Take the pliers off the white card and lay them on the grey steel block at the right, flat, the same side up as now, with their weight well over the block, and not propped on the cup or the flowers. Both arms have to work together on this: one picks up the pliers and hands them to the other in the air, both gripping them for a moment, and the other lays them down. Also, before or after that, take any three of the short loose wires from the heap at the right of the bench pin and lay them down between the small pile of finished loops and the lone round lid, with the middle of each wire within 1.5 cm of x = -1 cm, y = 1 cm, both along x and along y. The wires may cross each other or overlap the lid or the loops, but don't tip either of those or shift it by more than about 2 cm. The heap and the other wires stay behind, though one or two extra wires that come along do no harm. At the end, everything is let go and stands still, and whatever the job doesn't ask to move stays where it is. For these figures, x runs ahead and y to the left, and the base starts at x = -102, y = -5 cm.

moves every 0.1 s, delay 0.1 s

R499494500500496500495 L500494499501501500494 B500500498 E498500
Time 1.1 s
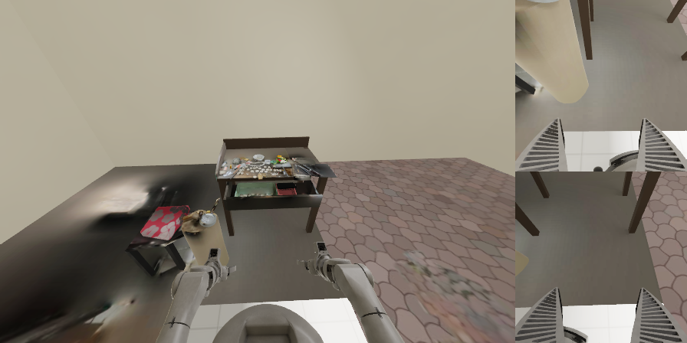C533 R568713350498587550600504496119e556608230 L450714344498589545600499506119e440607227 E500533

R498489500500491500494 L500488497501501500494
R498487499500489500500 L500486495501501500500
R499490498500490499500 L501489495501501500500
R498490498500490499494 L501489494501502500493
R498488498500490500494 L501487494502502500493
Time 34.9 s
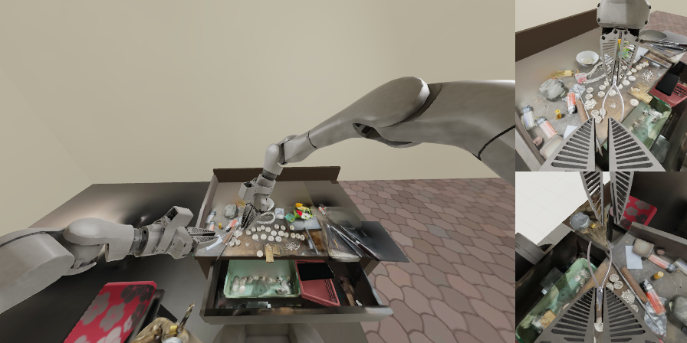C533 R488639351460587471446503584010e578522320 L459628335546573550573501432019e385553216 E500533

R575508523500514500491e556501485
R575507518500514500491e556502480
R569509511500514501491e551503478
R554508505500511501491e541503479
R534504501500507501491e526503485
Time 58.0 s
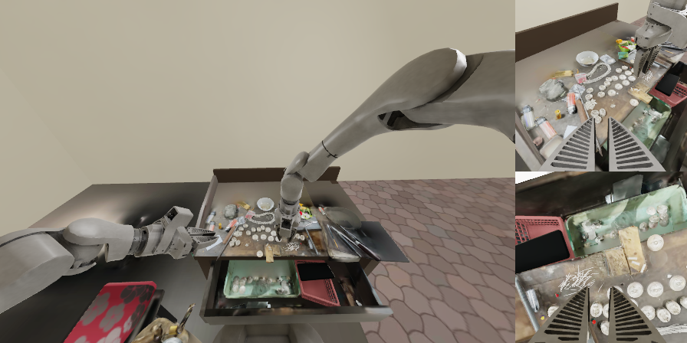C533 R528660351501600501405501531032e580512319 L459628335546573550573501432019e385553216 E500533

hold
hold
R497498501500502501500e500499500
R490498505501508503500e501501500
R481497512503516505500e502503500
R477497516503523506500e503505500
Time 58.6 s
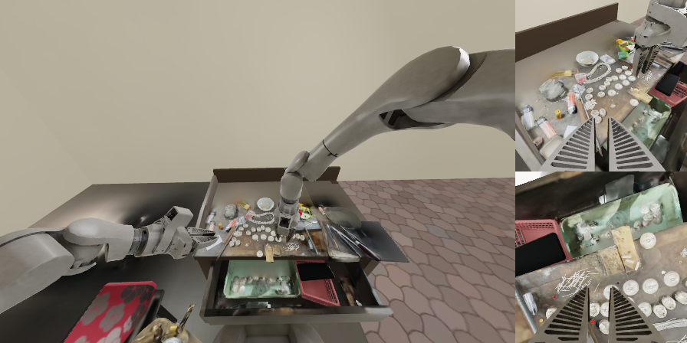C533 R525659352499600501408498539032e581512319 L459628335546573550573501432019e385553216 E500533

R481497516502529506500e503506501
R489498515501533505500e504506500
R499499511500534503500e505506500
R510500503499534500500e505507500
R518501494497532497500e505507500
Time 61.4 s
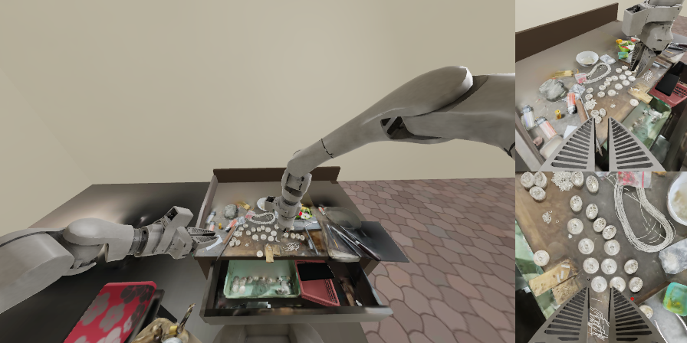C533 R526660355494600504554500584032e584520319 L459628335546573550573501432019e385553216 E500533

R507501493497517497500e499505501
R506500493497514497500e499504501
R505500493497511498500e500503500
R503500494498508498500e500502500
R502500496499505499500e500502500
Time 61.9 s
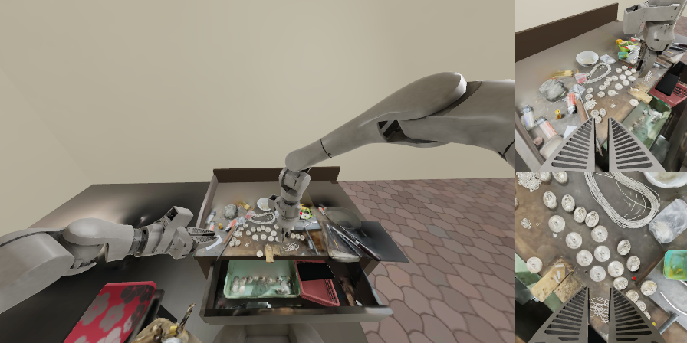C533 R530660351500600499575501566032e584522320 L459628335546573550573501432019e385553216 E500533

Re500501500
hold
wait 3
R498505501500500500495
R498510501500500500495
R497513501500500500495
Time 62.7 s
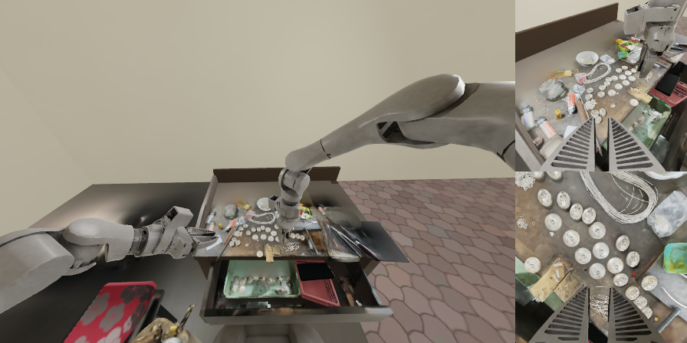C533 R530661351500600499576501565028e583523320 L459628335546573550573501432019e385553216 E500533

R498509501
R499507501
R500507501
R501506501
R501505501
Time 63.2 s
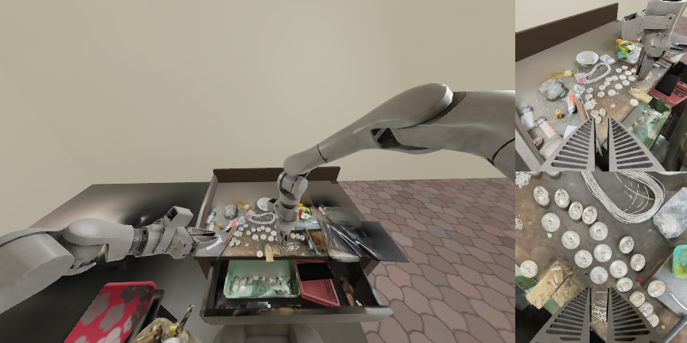C533 R529665351500600499576501565025e582526320 L459628335546573550573501432019e385553216 E500533

R501504501
R501504501
R501503501500500500495
R501502501500500500495
R501502500500500500495
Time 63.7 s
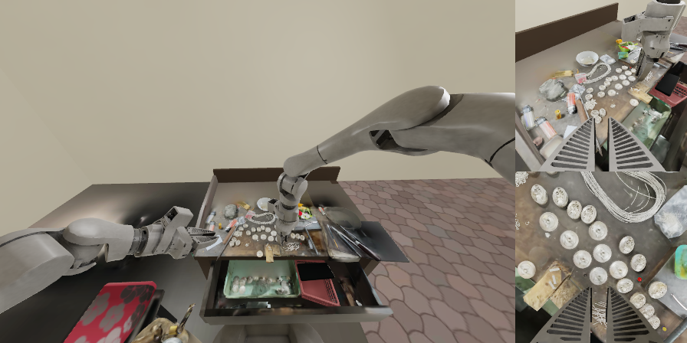C533 R530666351500600499577501564022e582527320 L459628335546573550573501432019e385553216 E500533

R501502500500500500495
R501502500500500500495
R501502500500500500495
R501502500500500500495
R501502500500500500495
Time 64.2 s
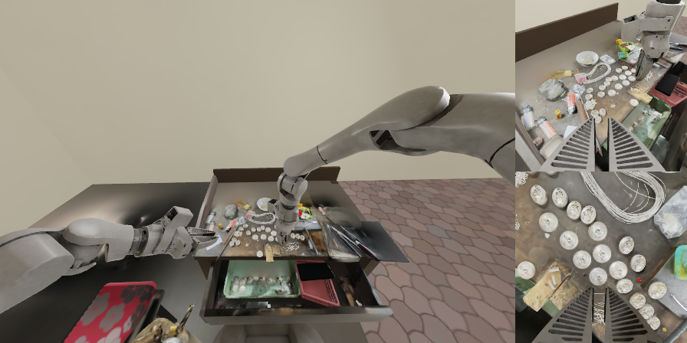C533 R529666351500600499577501564018e582527320 L459628335546573550573501432019e385553216 E500533

R501499500500499500509
R501497500
R501491500
R501486501
R501484500
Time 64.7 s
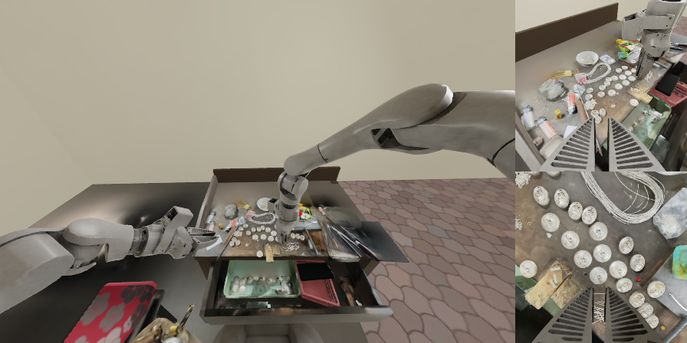C533 R530663351499600499576501565018e583525320 L459628335546573550573501432019e385553216 E500533

R500484501
R500489501
R500495501
hold
hold
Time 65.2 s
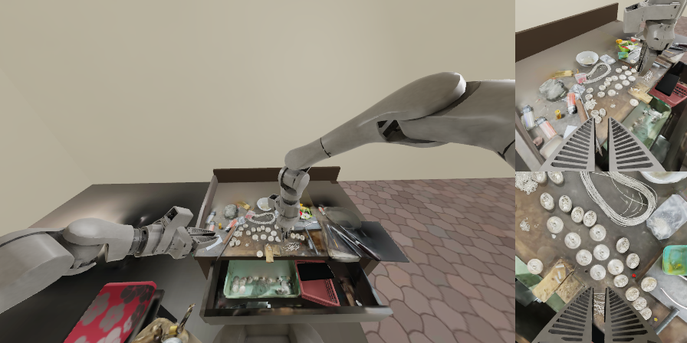C533 R530659351500600499576501565018e580523320 L459628335546573550573501432019e385553216 E500533

hold
R491499501500498499500e491502502
R467501503501491499500e470510507
R437504500501484499500e446520508
R418507489500480499500e432527505
R419507478498482500500e434527499
R443506477498488500500e454520496
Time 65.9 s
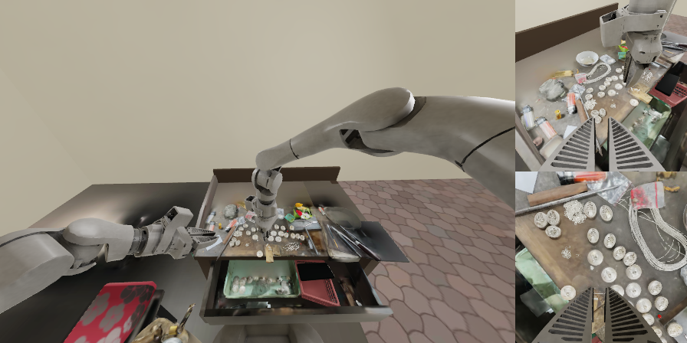C533 R504659350500600500561500579018e565528322 L459628335546573551573501432019e385553216 E500533

R475504487499494500500e479510497
R495503496
R500502500
hold
hold
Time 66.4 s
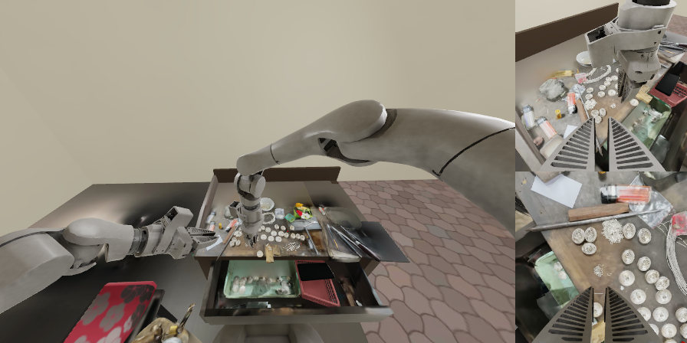C533 R494660346500600499555501584018e555533320 L459628335546573550573501432019e385553216 E500533

hold
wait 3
R500505501
R500510502
R500512501
R500509501
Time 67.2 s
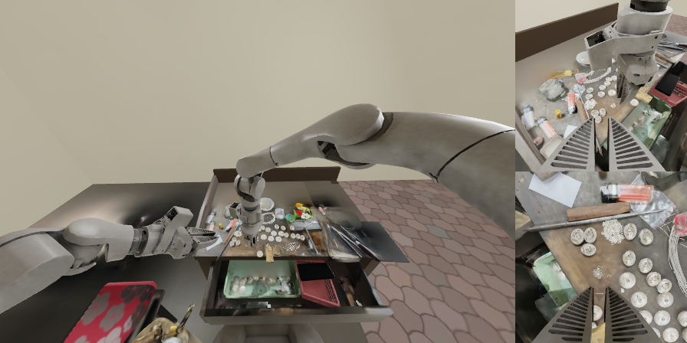C533 R494663346500600499555501584018e554534320 L459628335546573550573501432019e385553216 E500533

R499507501
R500507501
R500505500500500500514
R500503500500500500507
hold
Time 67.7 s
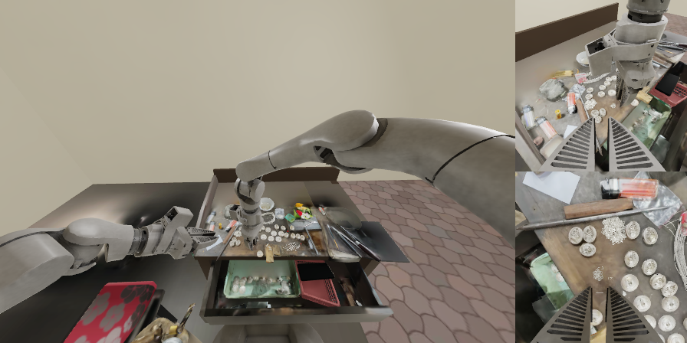C533 R493665346500600498555501584024e553536320 L459628335546573550573501432019e385553216 E500533

hold
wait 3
R500496501
R500492501
R500487500500500500508
R500484499500501500508
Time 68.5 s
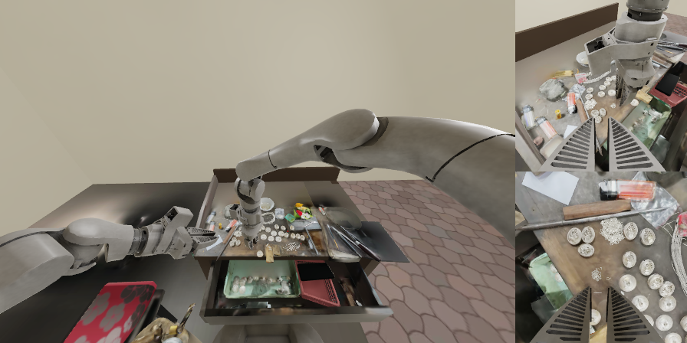C533 R494664347500600499554501584026e553536320 L459628335546573550573501432019e385553216 E500533

R500483500500501500505
R500484500
R500490500
R500495500
R500498499
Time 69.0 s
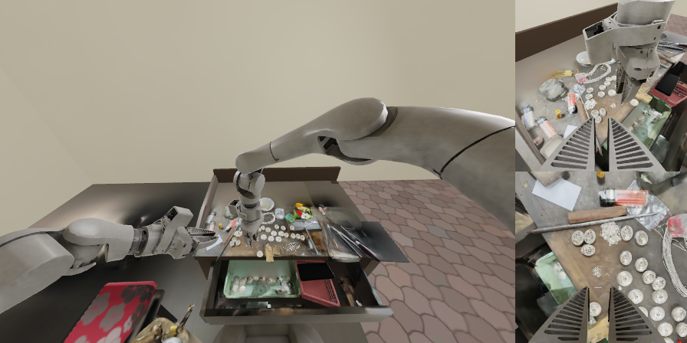C533 R494658347500600499555501584031e554532320 L459628335546573550573501432019e385553216 E500533

R500498499
R500498499
hold
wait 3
R508501504501499500500e505498501
R531503515503498498500e518491503
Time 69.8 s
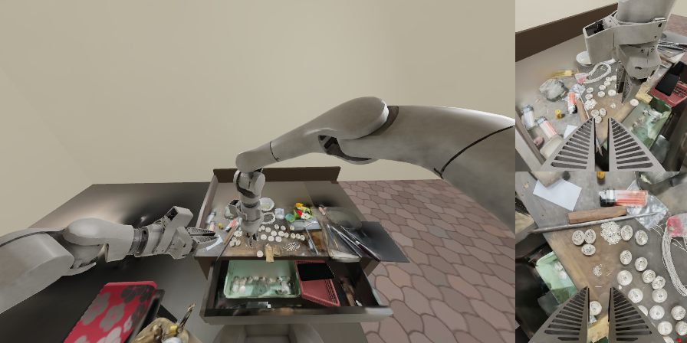C533 R494658346500600499555501584031e556530321 L459628335546573550573501432019e385553216 E500533

R559505528504496497500e535483503
R579505528504494498500e550476502
R585503516502493499500e560472497
R580500498499492501500e561472491
R566499483497493503500e556475487
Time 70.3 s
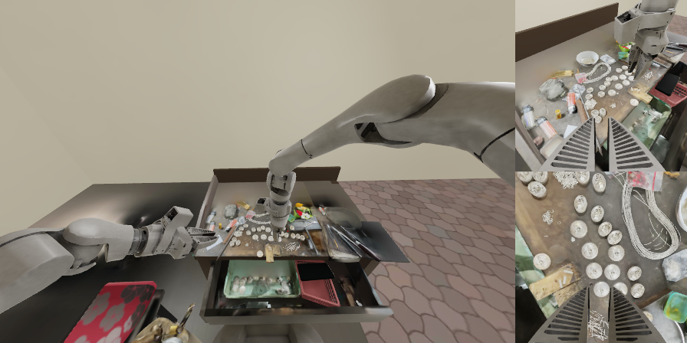C533 R531661355504600503544496590031e576521320 L459628335546573550573501432019e385553216 E500533

R546499476496494504500e545481486
R524498481497496503500e528489490
R509498492e512495495
R502500499
hold
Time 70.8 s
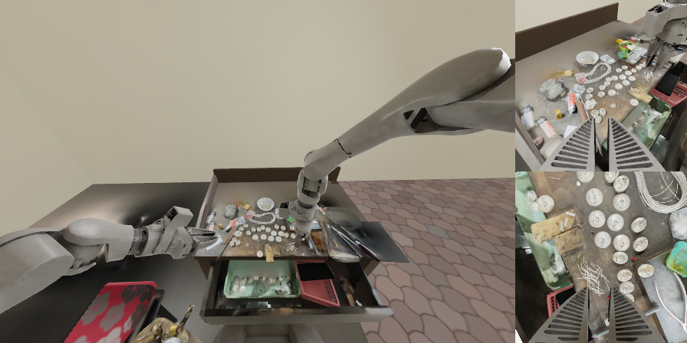C533 R544660347501600499539501592031e591515316 L459628335546573550573501432019e385553216 E500533

hold
hold
R501503501500499500477
R500505502500499500477
R499506501500500500490
R500506501500500500505
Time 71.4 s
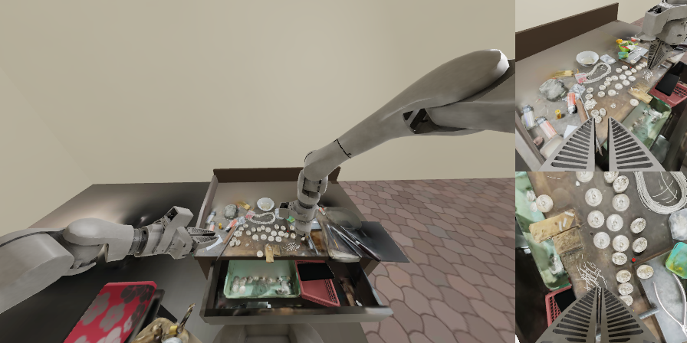C533 R544661348500600499539501592005e591515317 L459628335546573550573501432019e385553216 E500533

R500506501
R500506501
R500505501
R500504502
R500504501
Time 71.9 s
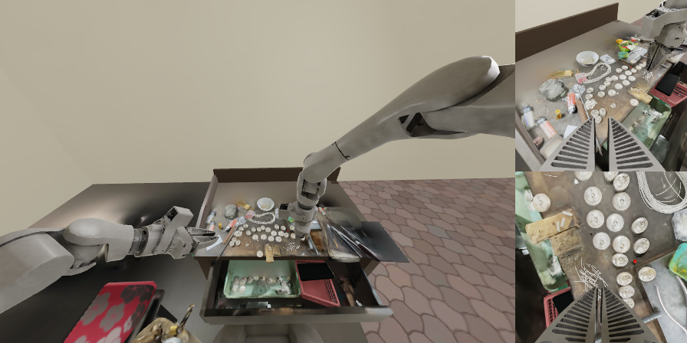C533 R543663348500600499539501592006e590517317 L459628335546573550573501432019e385553216 E500533

R500504500
R500505500
R501505501
R501504501
R501503500
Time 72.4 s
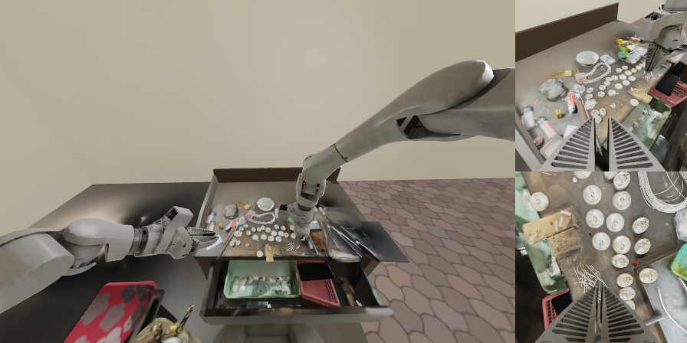C533 R543664348500600499539501592006e590518317 L459628335546573550573501432019e385553216 E500533

R500504500
R501504500
R501504501
R501504501
R501504501
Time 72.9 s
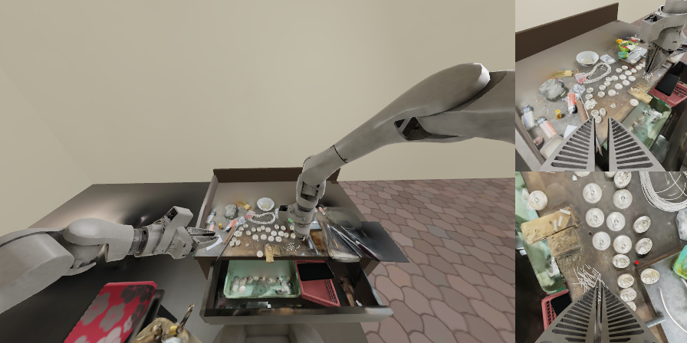C533 R543665348500600499539501592006e590519317 L459628335546573550573501432019e385553216 E500533

R501503501
R501502501
R501502501
R501502501
R501502501
R501502500
R501502500
R501502501
R501502501
R501502501
R501502501
R501502501
R501502500
R501502500
R501502501
R501502501500499500494
R501502501500499500494
R501502501
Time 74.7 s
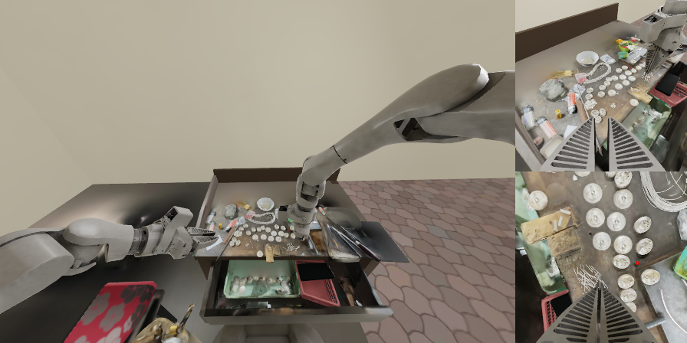C533 R543665348500600499538501592000e590519317 L459628335546573551573501432019e385553216 E500533

R501502501
R501502501
R501499501
R501497501
R501492500
R501487500
R501484500
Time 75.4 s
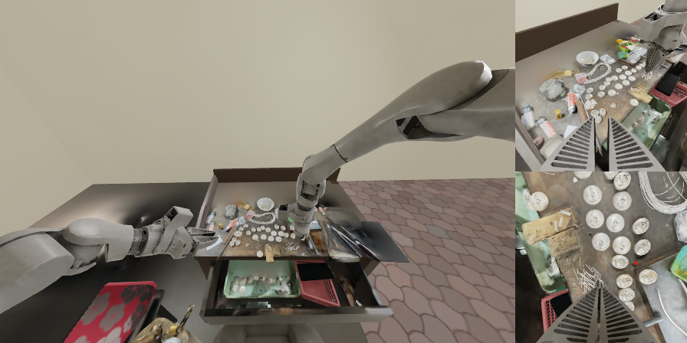C533 R543663349500600499538500593000e590517317 L459628335546573551573501432019e385553216 E500533

R500485500
R499491499
R498496499
R499499498
R499499498
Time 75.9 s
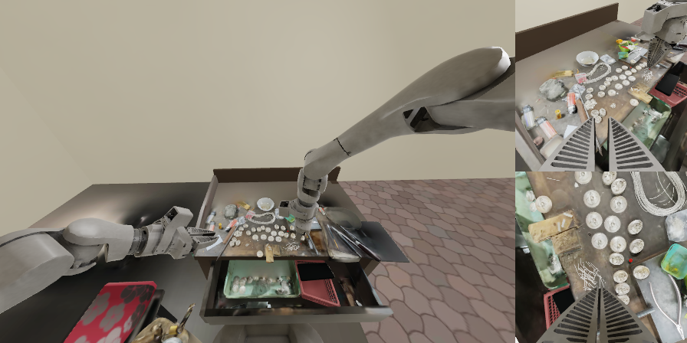C533 R544659349500600499538500593000e590514317 L459628335546573551573501432019e385553216 E500533

R499499499
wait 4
R492500504e492503504
R472502514502500498500e473510511
R442504518503500497500e448521517
R416507508502499497500e431530516
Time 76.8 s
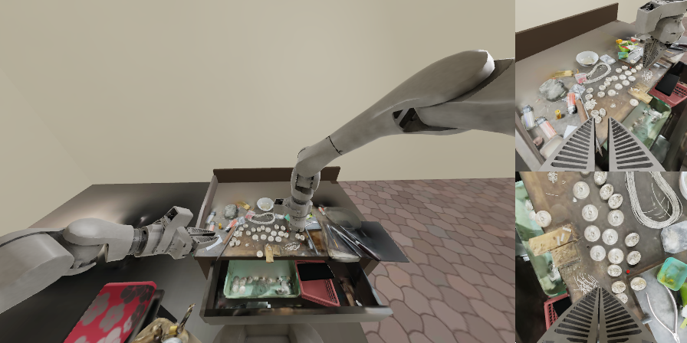C533 R535658353501600501539499592000e584517318 L459628335546573551573501432019e385553216 E500533

R402508489499499499500e426535509
R408507472497498501500e435532501
R438506472497498501500e457522497
R474505485e481511498
R495504496
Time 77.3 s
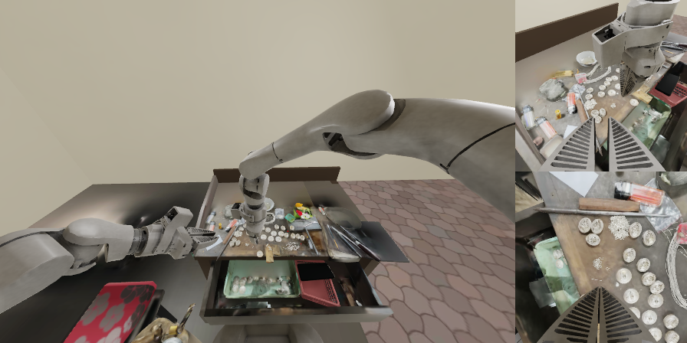C533 R497659346500600499538501593000e556528321 L459628335546573551573501432019e385553216 E500533

R501502500
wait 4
R503497500500500500532
R506493500500500500532
R505494501500500500524
R502497502500501500505
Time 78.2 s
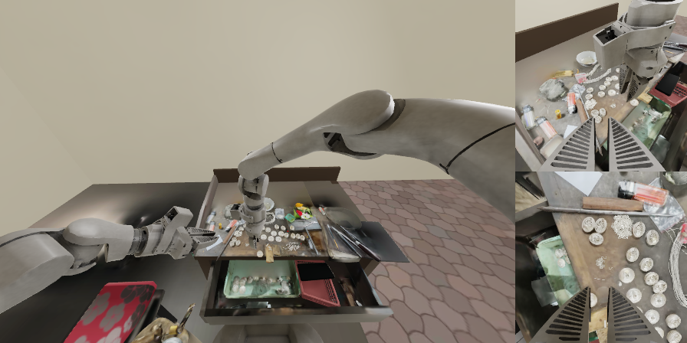C533 R497659345501600499538501593029e556528321 L459628335546573551573501432019e385553216 E500533

hold
hold
hold
R512500507501500500500e509495501
R544501519503500499500e529486502
R580501527503500498500e552475501
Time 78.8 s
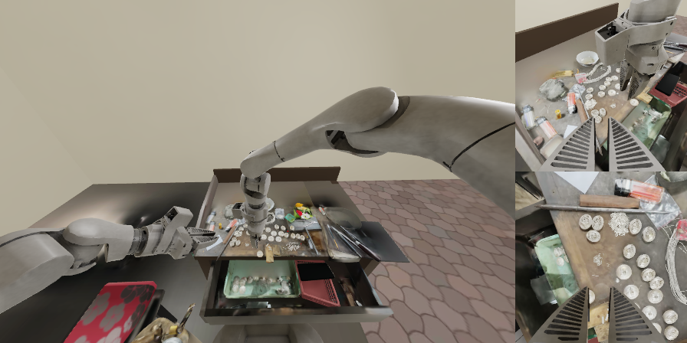C533 R505659348502600500538499593032e563525320 L459628335546573551573501432019e385553216 E500533

R599498519e567469494
R594496502e570469487
R571496485498501503500e561474482
R540496483497501504500e540484485
R514497493499500503500e518493493
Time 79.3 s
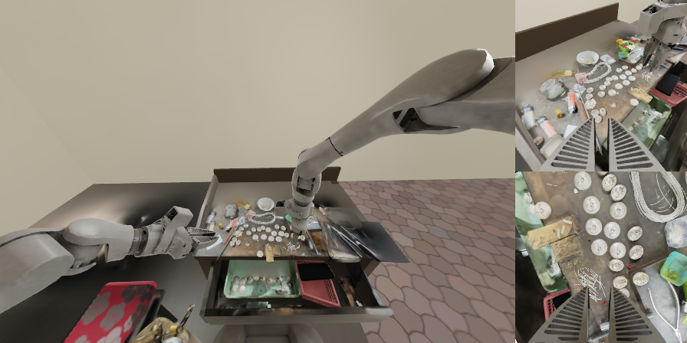C533 R545659348502600499539500592032e588514317 L459628335546573550573501432019e385553216 E500533

R502498500
hold
hold
hold
hold
hold
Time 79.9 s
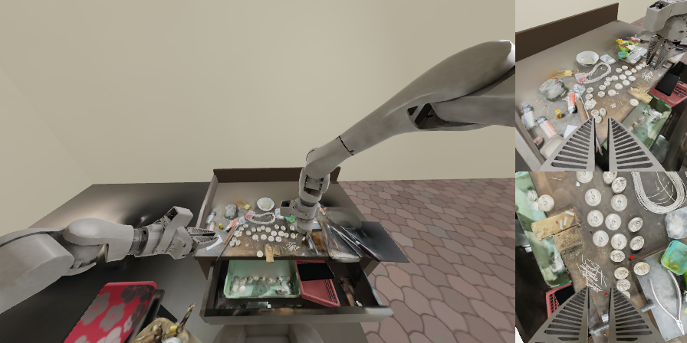C533 R545658348500600499538501592032e591513316 L459628335546573551573501432019e385553216 E500533

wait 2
R497501498500496500500e498500501
R492502494500487500500e494497502
R485504487500477500500e489495503
R481504480500471500500e487493503
R482504477499472500500e487493503
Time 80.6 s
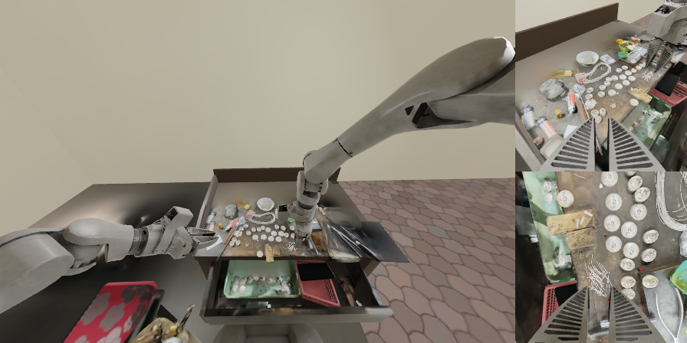C533 R540660345501600500511500599032e589511316 L459628335546573551573501432019e385553216 E500533

R489503481499481500500e491495502
R495501491499492500500e495498501
R499500497
hold
hold
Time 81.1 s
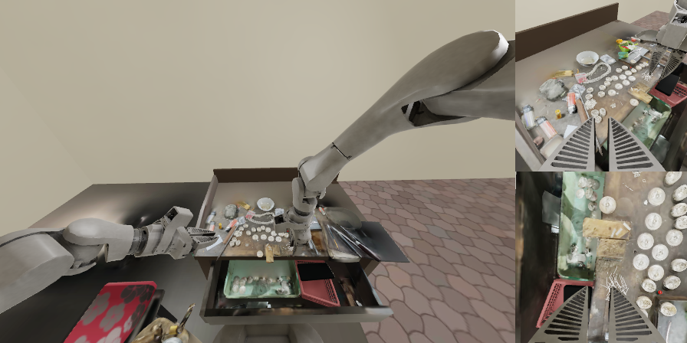C533 R537660339501600499494501600032e586510317 L459628335546573551573501432019e385553216 E500533

hold
R499503502500500500468
R499505502500500500468
R499506500500500500486
R499506499
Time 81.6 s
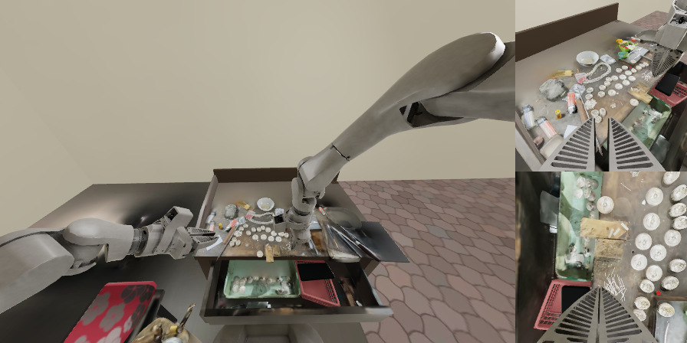C533 R537661340501600499494501600000e586510317 L459628335546573551573501432019e385553216 E500533

R499506500
R499505501
R499505501
R499505501
R499504501
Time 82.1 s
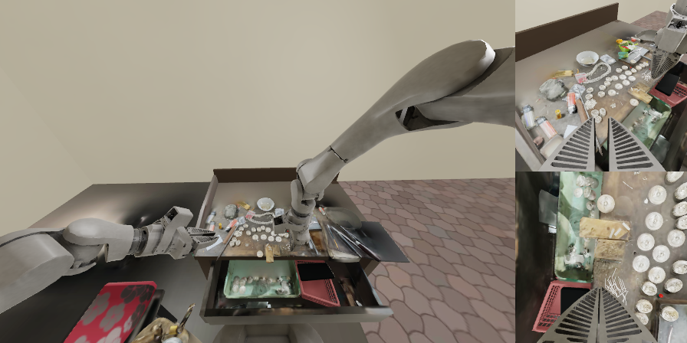C533 R536663340501600499494501600000e585512318 L459628335546573551573501432019e385553216 E500533

R499504501
R500504500
R500504500
R500504500
R500505500
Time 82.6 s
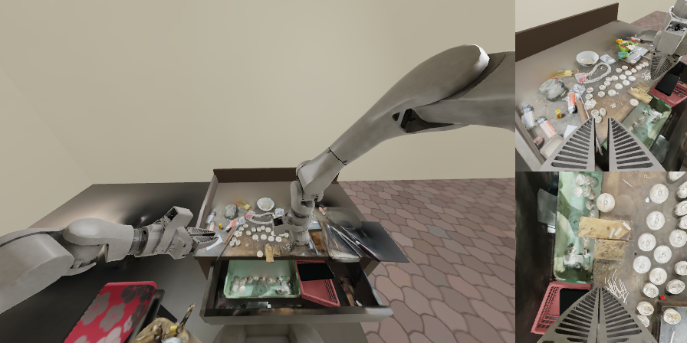C533 R536664340501600499494501600000e585513318 L459628335546573551573501432019e385553216 E500533

R500504500
R500504500
R500504501
R500504500
R500503500
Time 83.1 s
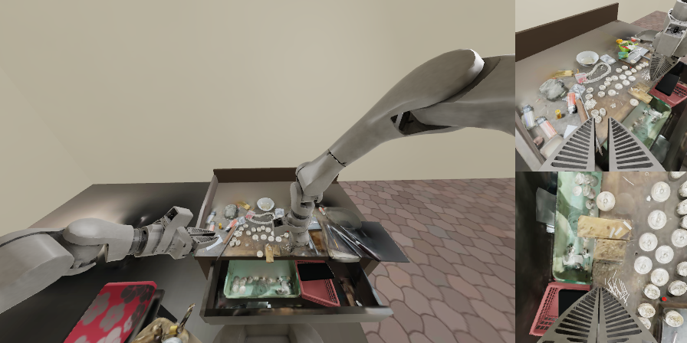C533 R536665340501600499494501600000e585514318 L459628335546573551573501432019e385553216 E500533

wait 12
R499502498500502500500
R499502495500504500500
R498502493500505500500
R498502491500505500500
R499502492499508500500
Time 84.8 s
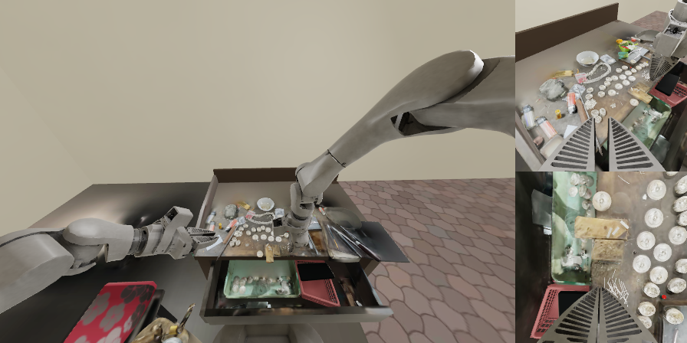C533 R536666340501600501499499600000e585515318 L459628335546573551573501432019e385553216 E500533

R500502493498512500500
R502502496499514500500
R502502497499514500500
R503502497499513499500
R503502498499513499500
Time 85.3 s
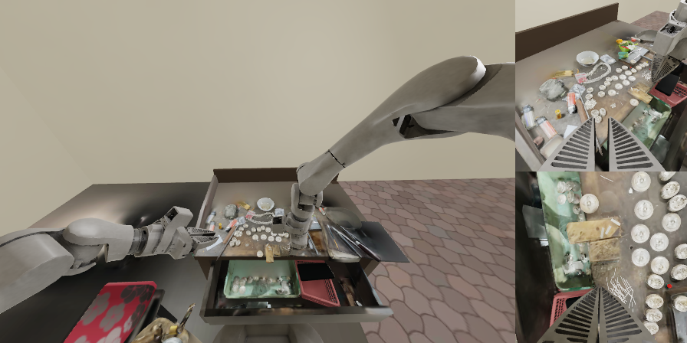C533 R536666339500600499519501598000e587517318 L459628335546573551573501432019e385553216 E500533

R503502498500513500500
R504502498500514500500
R504501498500514499500
R504502497499514499500
R503502497499513500500
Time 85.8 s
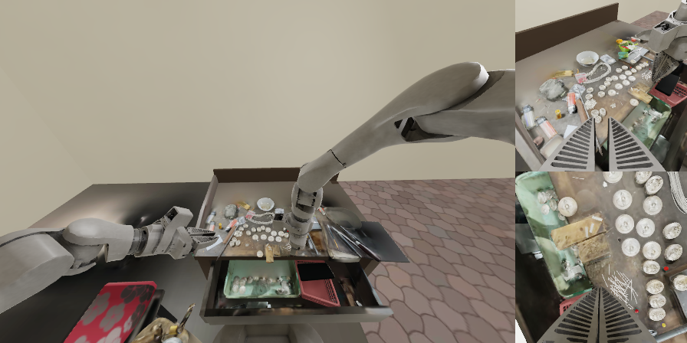C533 R537666338500600500541500591000e589519318 L459628335546573551573501432019e385553216 E500533

R503502498499513500500
R504501498499508500500
R505501499
R507502499
R508502499
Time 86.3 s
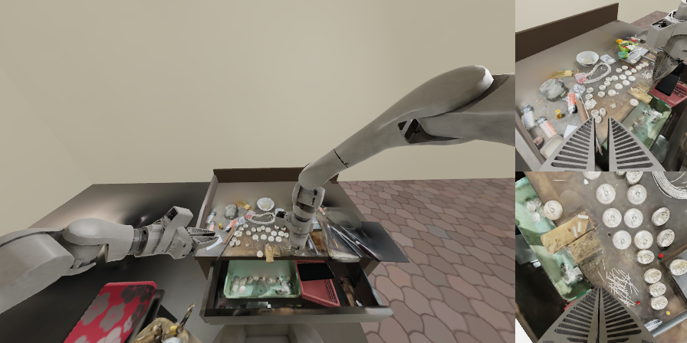C533 R539666338499600499553501585000e591520317 L459628335546573551573501432019e385553216 E500533

R509501499
R509501499
R509502499
R509502499
R509502500500498499500
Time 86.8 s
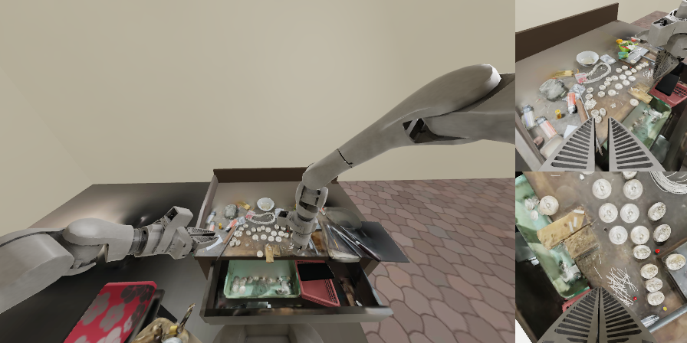C533 R541666339499600499553501585000e593519316 L459628335546573551573501432019e385553216 E500533

R509501501500497499500
R510501502500496499500
R510502503500496499500
R510502502500496499500
R511501502500496499500
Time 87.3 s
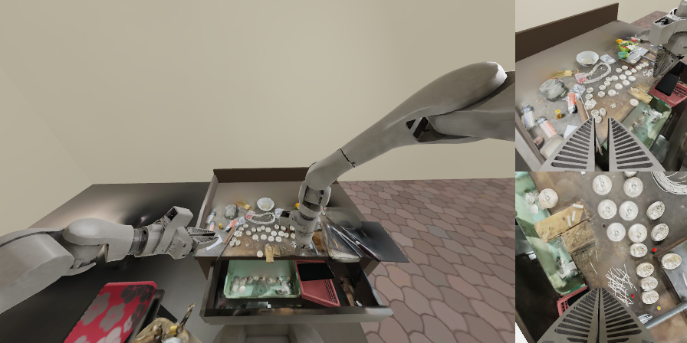C533 R543666340499600499548501588000e594519316 L459628335546573551573501432019e385553216 E500533

R511501503500496499500
R510502503499496499500
R509502503499496499500
R509501504500496499500
R508501503
